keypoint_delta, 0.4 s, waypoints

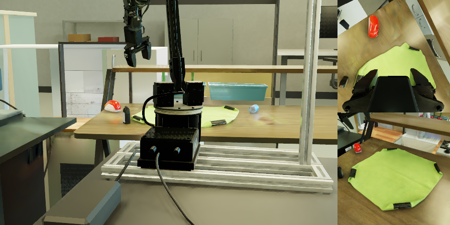R -86 85 1230, 5 93 36, 64 -31 71, 51. Camera 250, 0 19 98, 100 1 0

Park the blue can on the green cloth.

R622528522492499501533515448
